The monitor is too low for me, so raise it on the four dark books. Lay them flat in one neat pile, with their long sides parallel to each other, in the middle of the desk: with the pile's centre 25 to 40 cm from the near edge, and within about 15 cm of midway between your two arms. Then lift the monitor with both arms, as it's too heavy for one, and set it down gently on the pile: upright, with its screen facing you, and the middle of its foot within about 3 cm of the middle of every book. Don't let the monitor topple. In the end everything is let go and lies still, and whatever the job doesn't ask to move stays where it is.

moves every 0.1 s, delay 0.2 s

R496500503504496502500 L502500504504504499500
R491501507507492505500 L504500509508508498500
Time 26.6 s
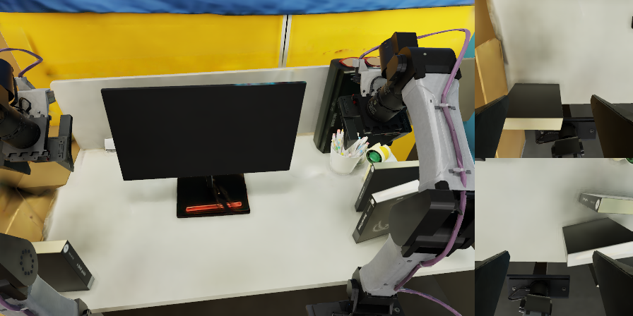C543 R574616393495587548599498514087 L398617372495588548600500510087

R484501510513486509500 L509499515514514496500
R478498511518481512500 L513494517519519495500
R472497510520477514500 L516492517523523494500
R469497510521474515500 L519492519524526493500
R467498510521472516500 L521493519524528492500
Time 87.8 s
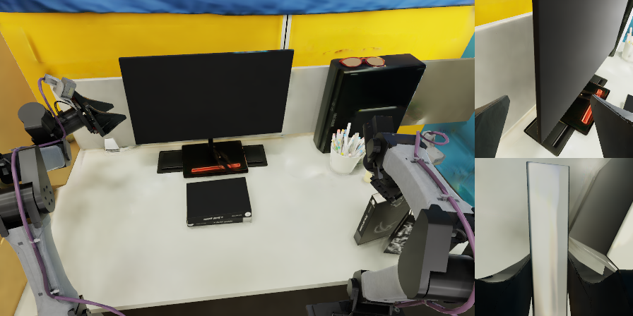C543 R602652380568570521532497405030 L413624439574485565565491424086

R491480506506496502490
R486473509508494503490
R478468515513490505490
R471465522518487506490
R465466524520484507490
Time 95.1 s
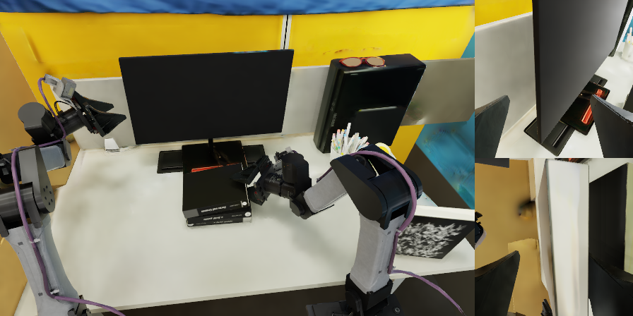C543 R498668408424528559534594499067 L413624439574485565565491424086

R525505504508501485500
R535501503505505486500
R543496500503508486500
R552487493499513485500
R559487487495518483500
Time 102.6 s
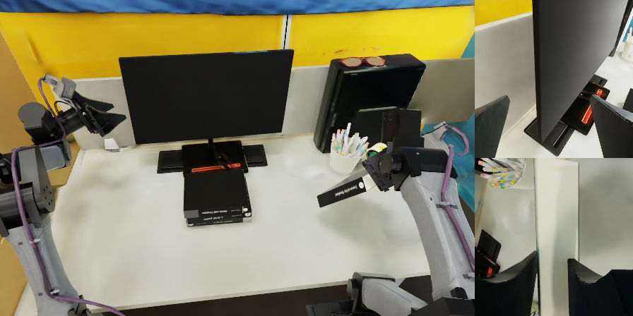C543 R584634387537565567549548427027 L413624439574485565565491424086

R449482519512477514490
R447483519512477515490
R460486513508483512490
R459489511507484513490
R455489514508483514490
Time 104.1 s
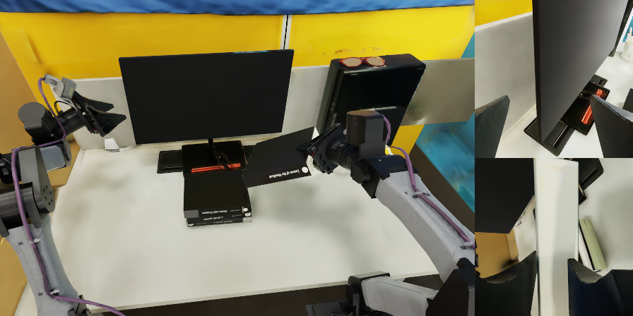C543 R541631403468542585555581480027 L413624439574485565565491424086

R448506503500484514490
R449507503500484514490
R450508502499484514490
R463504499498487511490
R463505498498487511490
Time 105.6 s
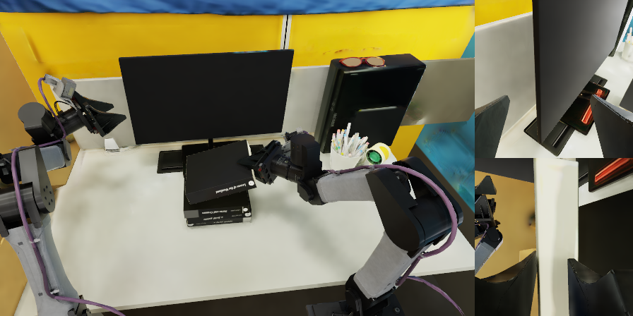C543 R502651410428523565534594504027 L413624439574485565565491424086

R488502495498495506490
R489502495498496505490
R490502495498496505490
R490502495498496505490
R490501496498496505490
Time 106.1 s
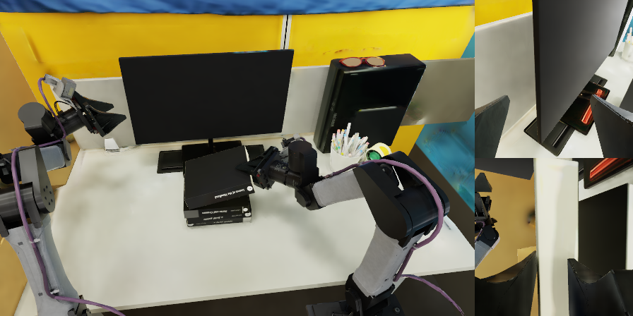C543 R501655410427522564532595504027 L413624439574485565565491424086

R490500496498496505490
R491498495498496504490
R491497495498496504490
R491497495498496504490
R491497495498496504490
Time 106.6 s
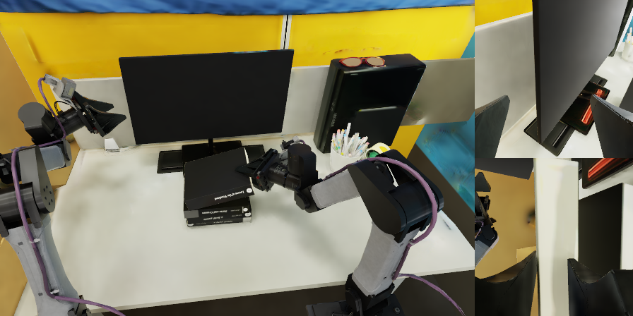C543 R501657410426522564531595504027 L413624439574485565565491424086

R491497495498496504490
R492497495498497503490
R494496497499497502490
R497496499
R499496502
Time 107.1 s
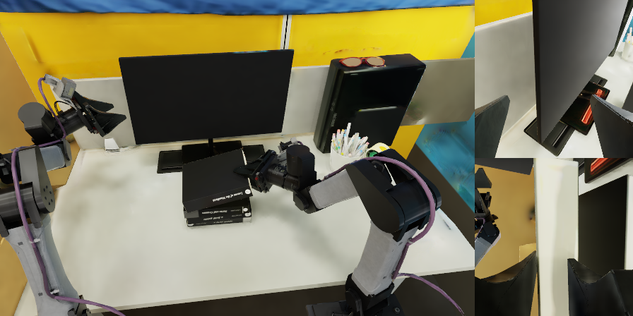C543 R499657409424521561529596503027 L413624439574485565565491424086

R500496503
R500496504
R500496504
R500498505
R500500506
R500501506
R499503506
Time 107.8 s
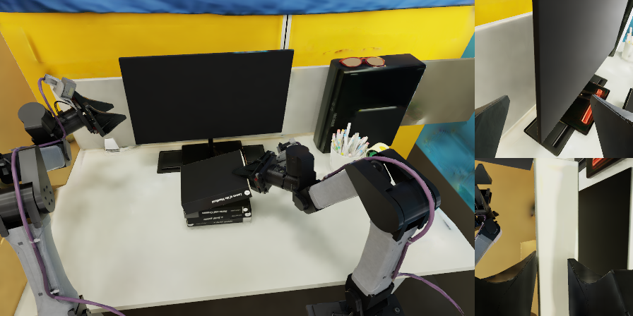C543 R498658408423521560529596502027 L413624439574485565565491424086

R500503505501501499518
R501503504501501497518
R504503503502501493530
R505505503502501489515
R508503503504501486523
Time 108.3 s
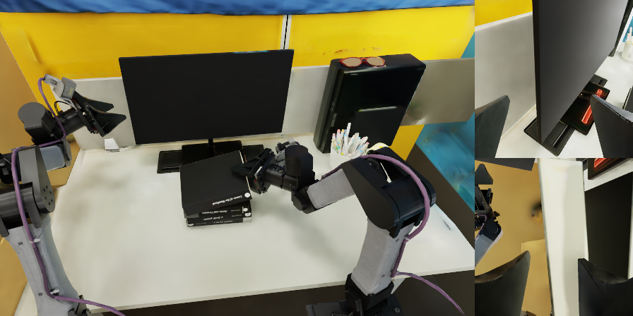C543 R498658409423521560528596502047 L413624439574485565565491424086

R511497504508501485515
R516495506510501486508
R521497507510501486500
R530497510511501487500
R536494514513501489500
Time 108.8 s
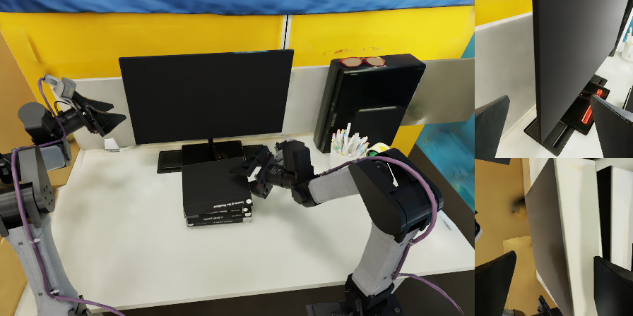C543 R500662408425533557541591501073 L413624439574485565565491424086

R542482524521499490500
R544474528526496491500
R547468534532493491514
R547466535535491490514
R546469535536490489509
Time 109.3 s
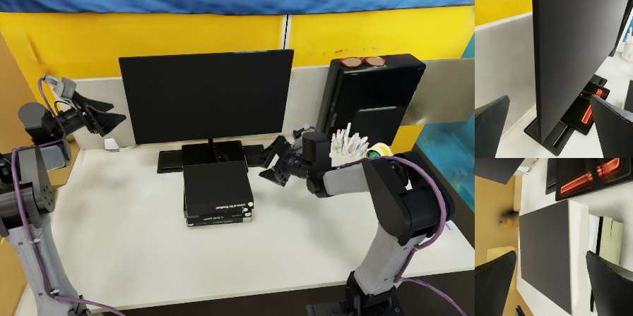C543 R515656418430527566549586517076 L413624439574485565565491424086

R544478534533490488500
R542484533531490488500
R540483533531490488500
R534482535531490489500
R529482536530490489500
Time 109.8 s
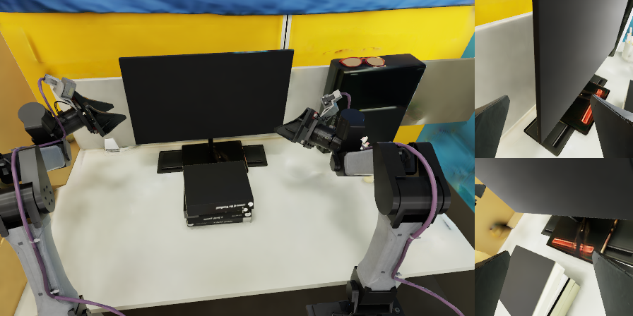C543 R534637436426498567552561559086 L413624439574485565565491424086

R519485537527491491500
R513487537525492492500
R507495530517495494500
R505502523510497496500
R505507514504499498500
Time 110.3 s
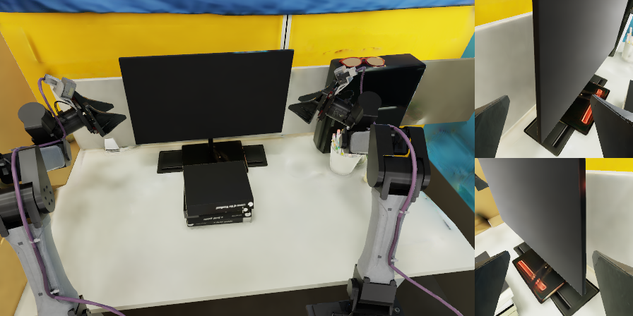C543 R543623452417478551547519586086 L413624439574485565565491424086

R505510510
R506513507497502501500
R506513507497503501500
R506513508496503501500
R506513508496504501500
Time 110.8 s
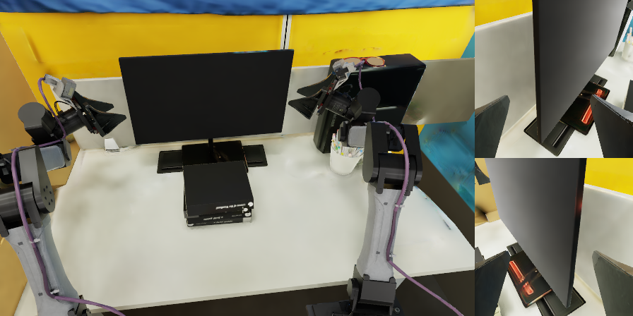C543 R542620455414476544544509590086 L413624439574485565565491424086

R506511508497504501500
R506508506498503501500
R504505505499503501500
R502503503
hold
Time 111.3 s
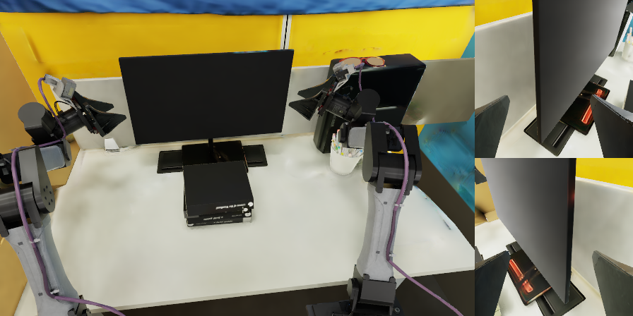C543 R544623456414477546545512589086 L413624439574485565565491424086

hold
hold
R499502499
R499502498
R493500503499499500495 L506499505500500500495
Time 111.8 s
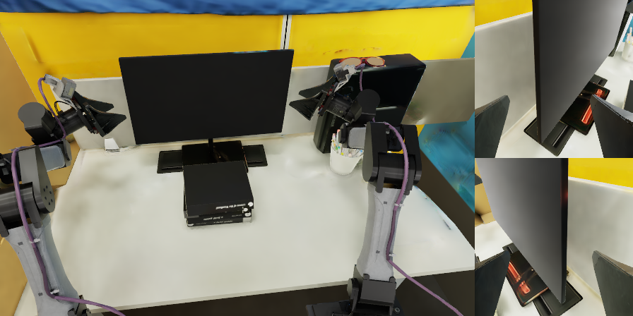C543 R544623457416476548547512588086 L413624439574485565565491424086

R487497507500499500495 L512498510500500500495
R481493513501500500487 L517495516501500500487
R477488515503499499490 L520491520503499501489
R476486514505499499494 L518492521503499501493
R484487510506500499500 L510495516503498501500
R488488509505500500480 L506497514503497501480
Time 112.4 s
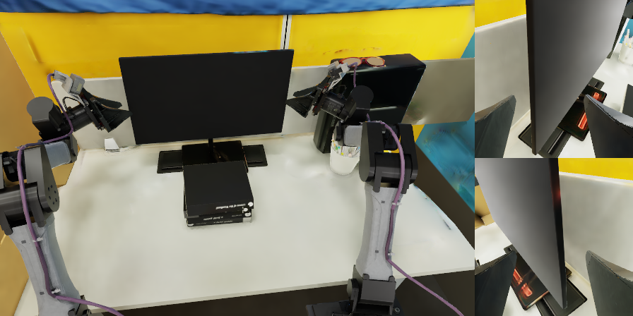C543 R540624461416479549547517587073 L418623443575486564563488423072

R489490509504500500480 L506497513502498501480
R487490508503499500489 L507497513502498501489
R486490507503499499500 L508496512503498501500
R486489506504499499500 L507497512503498501500
R490489504504499500500 L504497510
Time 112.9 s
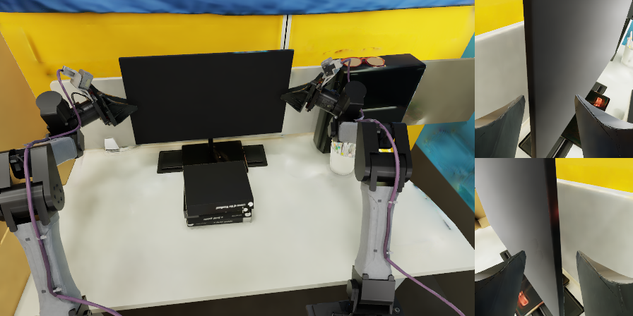C543 R536623464416478550547516587053 L422622446575486565564489424053

R490490504504499500493 L505498510501499500492
R489491505503499500493 L505498510501499500492
R489491504503499500495 L505498509501499500495
R490491503503499500460 L504498507502499500460
R493492502503499500460 L502498506502499501460
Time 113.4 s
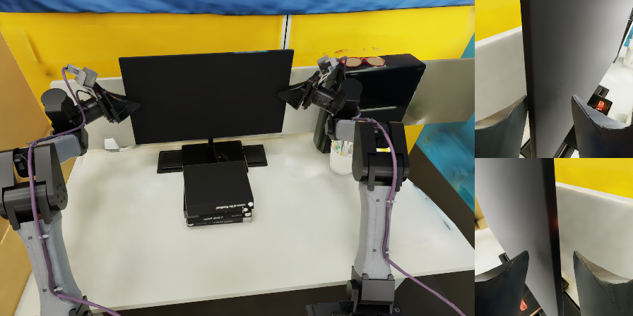C543 R534622465416478550548515587046 L424622449575485565564490424046

R495492502503499500474 L503498503501501501472
R495492504503500500476 L505498502501501501476
R495492504503501500476 L505498502501501501476
R496492504503501500476 L505498502501501501476
R496492504503501501490 L504498501
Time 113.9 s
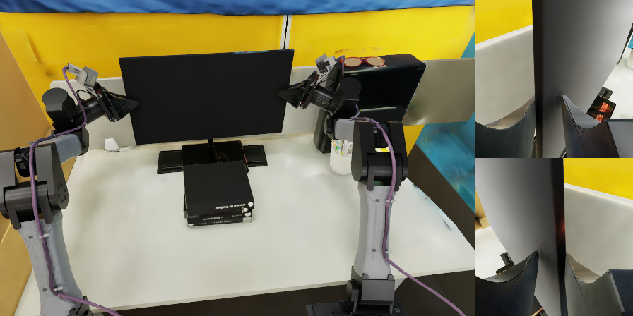C543 R533622465415479548546515588026 L423622450573485566566490425025

R496493503503501501490 L504498501
R496493503503501501490 L504498501
R496493503503501501490 L504498501
R496493502503501501490 L504499500
R496493502503501501490 L504498500
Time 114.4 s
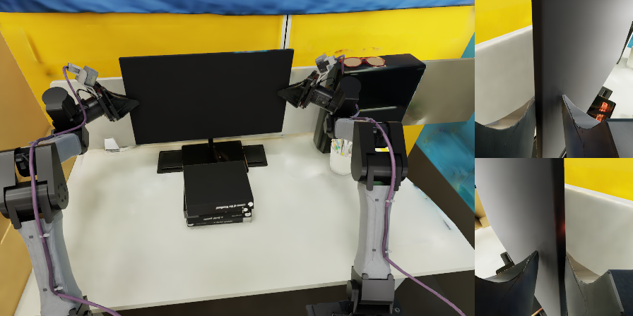C543 R533622465415479548546515588025 L423622450574485566565490425025

R496493502503501501490 L504499500
R496493502503501501490 L504499500
R496491502 L503496500
R497489501502501501490 L503493500
R497485501 L502489500
R498481500501501500490 L502484499500500500490
R498474499 L502477498
R498468497501501501490 L502470497501500499490
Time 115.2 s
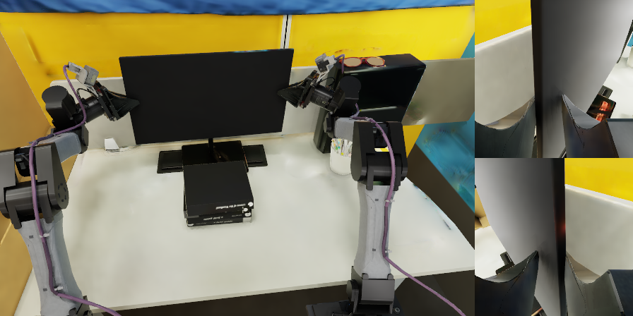C543 R533622466415479548545515588025 L423622451574487566565490425025

R499459495 L502462495
R499450493503501501490 L502453493502500499490
R500440491504502502490 L502443491503499498490
R500430489506502502490 L502433489505499498490
R500420487508503503490 L502424487507499498490
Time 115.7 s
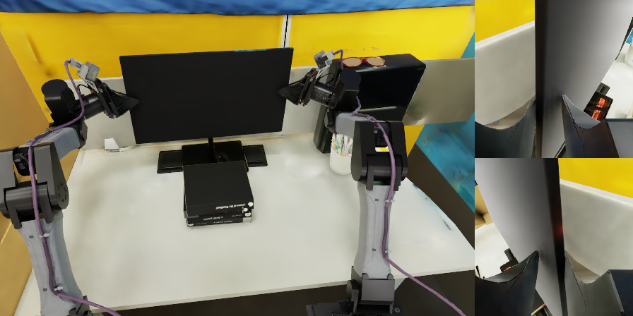C543 R533622467413484547544520587025 L423622452574492566565485425025

R500421486510503504490 L502424486509499498490
R500421485512503504490 L501425486511499498490
R499421484512503504490 L501426486512498498490
R499421484512503504490 L501426486512498498490
R499421483513503505490 L501426486512498498490
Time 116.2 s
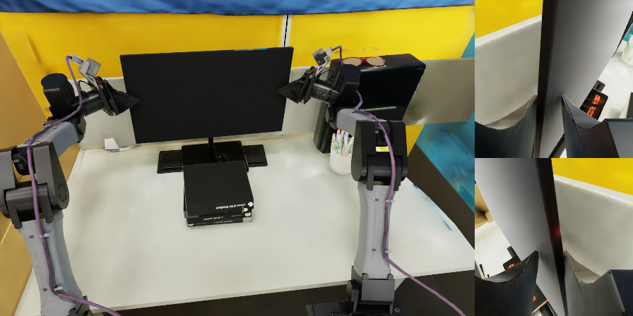C543 R533622468413488548544524586026 L423621452575496566564481426025

R499421483513503505490 L501426486513498498490
R499423483513503504490 L501428486512499498490
R499424482514502503490 L501435485512499498490
R499427482515502502490 L501444485511499499490
R498428481517501500490 L501451485510499500490
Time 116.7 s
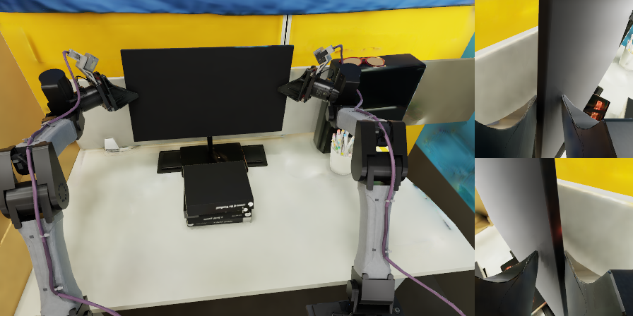C543 R533621468414488550545529585026 L423617452575494566564480426024

R498431481517501500490 L501453485510499501490
R498426480516500500490 L502444484510499502490
R498426479513500500490 L502435483510499503490
R497430480510499500490 L502429483511498503490
R497440481507499499490 L502429482511498503490
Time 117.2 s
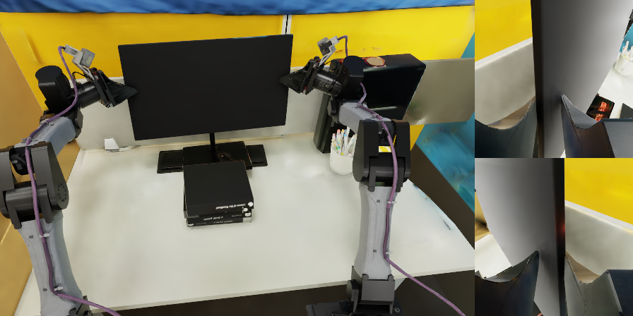C543 R534610468415484551546523585025 L423613452575492566563478426023

R496449483505499499490 L501435483510498503490
R496459485504498499490 L501444485509498503490
R496467487504498499490 L501452487508498503490
R496474489503498499490 L501460488508498502490
R496480490503498499490 L501466489507498502490
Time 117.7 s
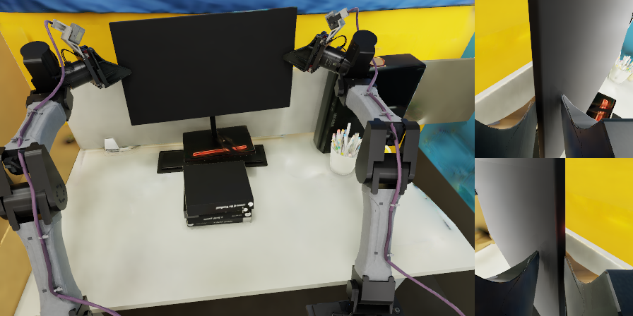C543 R534592465416481550547519586024 L424596450575490566563481425023

R496487491502498499490 L501473490506498502490
R496492491 L501476491506498502490
R496494492 L501479492506498502490
R496494492 L501479492506498502490
R496494492 L501479492506498502490
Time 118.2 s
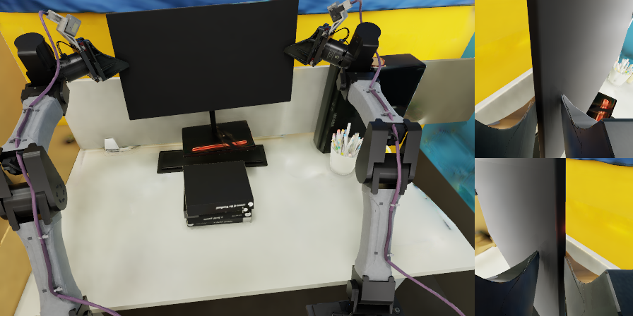C543 R534587464416480550547518586024 L424592449575490566563482425023

R496494492 L501479492506498502490
R496494492 L501479492506498502490
R496494492 L501479492506498502490
R496495493 L501481493506498502490
R496497494 L501483494505498501490
R496499496 L501486496504498501490
R496501497 L501488497504499501490
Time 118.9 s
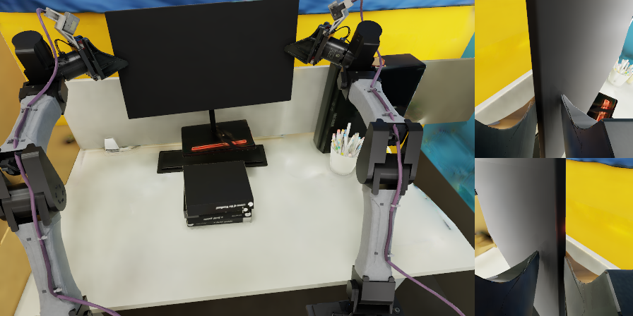C543 R534586463416480550547518586024 L424590448575489566564483425023

R496501497 L501489497504499501490
R496501497 L501489497504499501490
R496501497 L501489497504499501490
R496502497 L501490497504499501490
R497502489 L501490489504499501490
R498502481502499499490 L501491482505499501490
R500505470 L502493471505499501490
R501509464501499499490 L502498465503499501490
R502516461 L502505462
R503522462498499499490 L501512462500499500490
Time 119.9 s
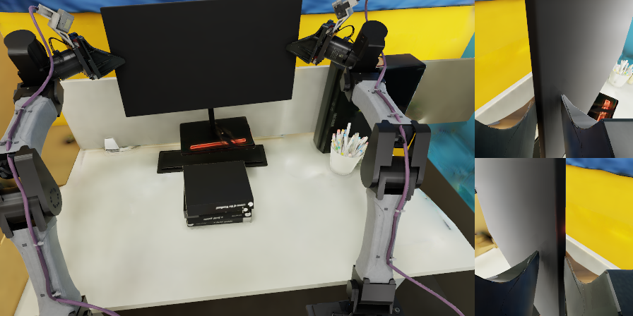C543 R535582456416477549547514587024 L424585442575486565564489424023

R502527475497499499490 L500517475
R502530476496499499490 L499521476498500499490
R503533474496499499490 L499524474499500499490
R503534480495499499490 L499525480497499499490
R504532479495499499490 L499523478497499499490
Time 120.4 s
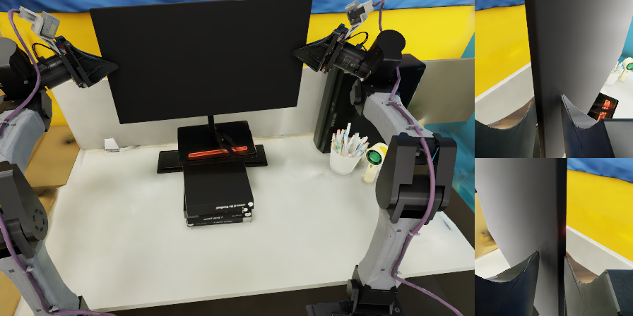C543 R536579439416474548547509588024 L425582425576484563563494423023

R504531480496500499490 L498522478
R504532484496500499490 L497523482
R504532488495501499490 L497523486497499499490
R504534493495501499490 L496524490497499499490
R504535497495501499490 L496526494497498499490
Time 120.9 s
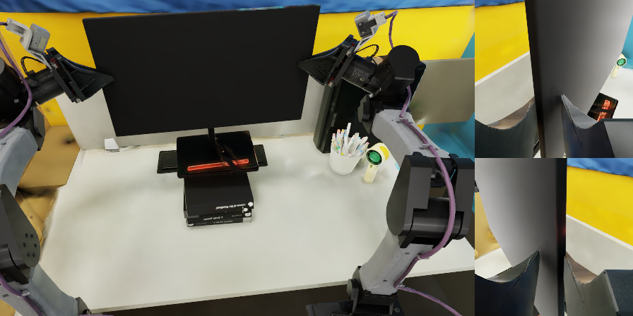C543 R537579425416473547547508588024 L426582412576483562563495422023

R504536502495501499490 L496527497497498499490
R504536505494501499490 L495527501496498498490
R504536507494501499490 L495527503496498498490
R504536508494501499490 L495527504496498498490
R504536509494501499490 L495527504496498498490
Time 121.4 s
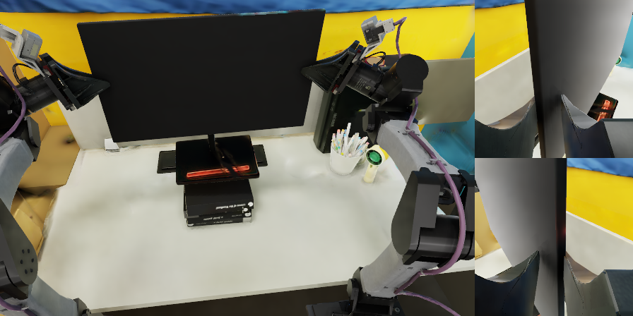C543 R538579417416472547547506588024 L427581406577482561562497422023

R504536510494501499490 L495527505496498498490
R504536511494501499490 L494527506496498499490
R503536513494501499490 L494526509495497499490
R503535516494501499490 L494526511496497498490
R503535517494501499490 L494527513496497498490
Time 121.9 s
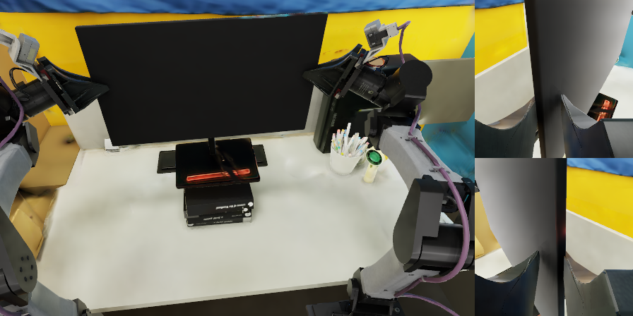C543 R538579414416472547547506588024 L427582402577481561561497421023

R503535518494501498490 L494527514496497498490
R503535518494501499490 L494527514495497498490
R503535518494501499490 L494527514495497498490
R503535518494501499490 L494527514496497498490
R503535518494501499490 L494527514496497498490
R504540516494501499490 L494531512495497498490
R504545514494501499490 L495535510495497498490
R504552510493501498490 L496540506495497498490
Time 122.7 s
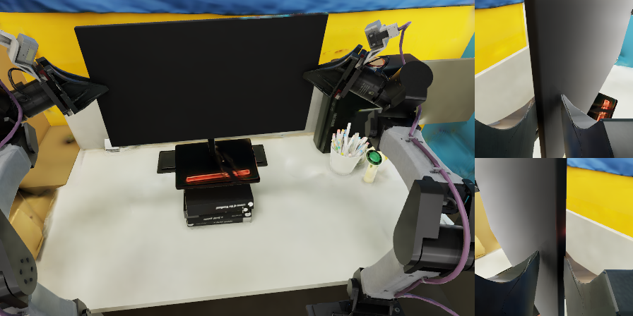C543 R538579413416472546547506588023 L427581401577481561561498421023

R505556508493501498490 L496544504495497498490
R505559506493501498490 L497545502496497498490
R505559506494501499490 L497543502496497498490
R504552509494501499490 L496537505496497498490
R503550511493501499490 L496535507495497497490
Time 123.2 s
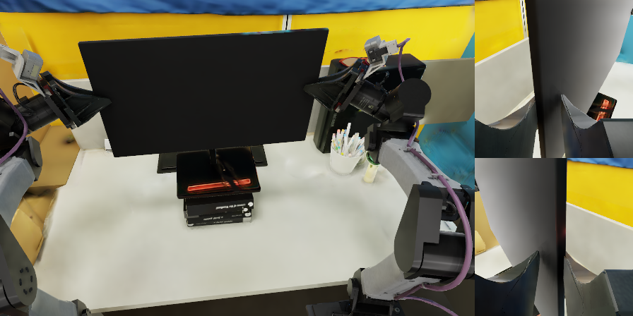C543 R539586410416472546547506588023 L428588398577482561561498421023

R503549511494501498490 L496536508496497497490
R503547512494501498490 L496533509496497497490
R503547513493501498490 L496534510495497497490
R502547513493501498490 L495534510495497497490
R502546513494502498490 L495533510495497497490
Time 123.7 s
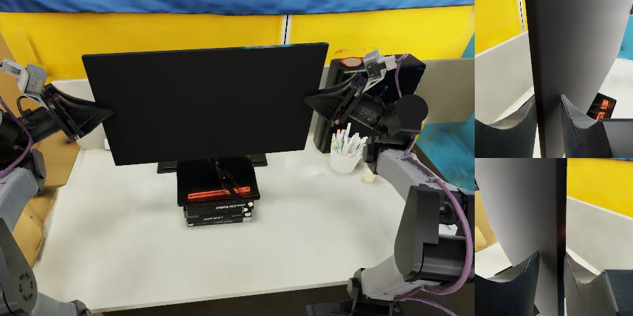C543 R540592408416472546546506588023 L429593396578482560561498421023

R502546514494502498490 L496533511495497497490
R502548514494501499490 L496535511495496497490
R502549516493501499490 L495537512495496497490
R502550517492501498490 L495538514494496497490
R501550519492501498490 L495538515493497496490
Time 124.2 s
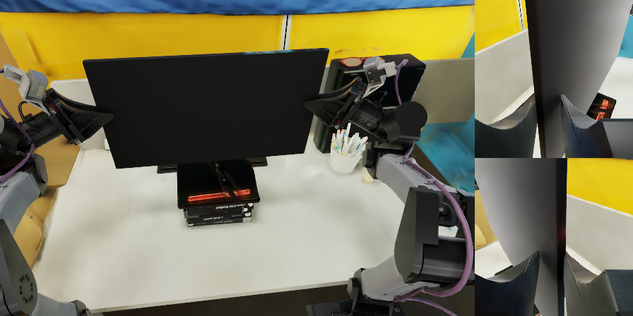C543 R540594406416471546547505588023 L429595394578482560561500421023

R501550519492501498490 L495538516493497496490
R501550519491502498490 L495538516493497496490
R501550520491502498490 L494538517492497496490
R501549520491502498490 L495537517492497496490
R501549520491502498490 L495537517492497496490
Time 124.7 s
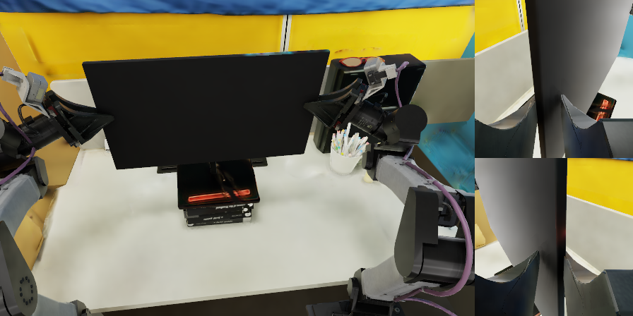C543 R540594406416470545546504588023 L429595394578481560561501421023

R501549520491502498490 L494537517492497496490
R501549520491502498490 L495537517492497496490
R501549520491501498490 L495537517492497496490
R501547520491502498506 L494537517492497496507
R501546520491502498500 L494537517492497496500
R501543519491502498529 L494537517492497496529
R501539519491501499528 L494537517492497496529
R505545519488499498538 L488546517486498496539
R509566529480499497521 L484556521481499495522
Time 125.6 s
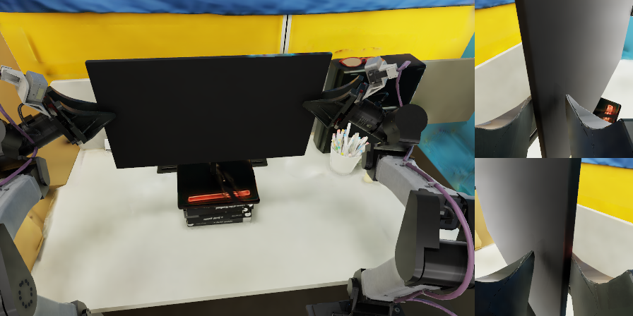C543 R539589404417467545548498587043 L431591393577476559562509422042

R508577533475498497512 L488555518481501495512
R509582536473498497500 L489552517481501496500
R509584538472498497500 L489551516481501496500
R509584538472498497500 L489551516482501496500
R509584538473498497500 L490549515483502496500
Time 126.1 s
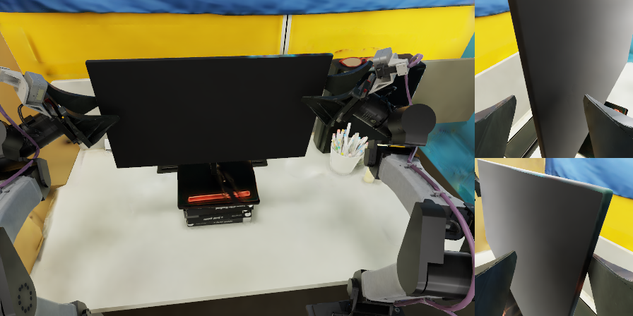C543 R538582401418462542549489586072 L431591393576475560564509424072

R507581535475497497500 L491544513484502497500
R507575531476498498500 L494531508489502498500
R507559523480498499500 L496515500494502499500
R511541512487499500515 L493506494497501500515
R514526505491500501515 L489502491499500500515
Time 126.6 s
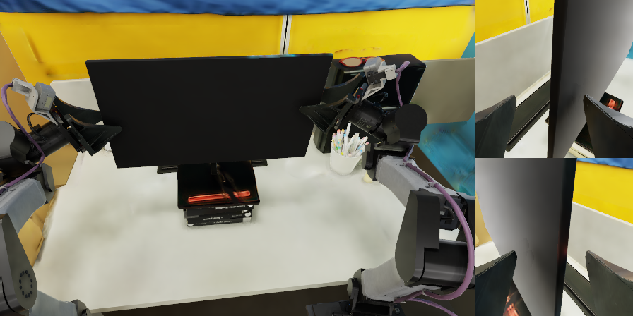C543 R540594406416470546548501588072 L428602397575481563564497423072

R521520499492504501509 L483501486499497499510
R525519495491506502500 L480501482498494499500
R527511486494508503500 L479495474499492499500
R525506483496508503500 L483487470502492501500
R518507488496506503500 L490487476502494501500
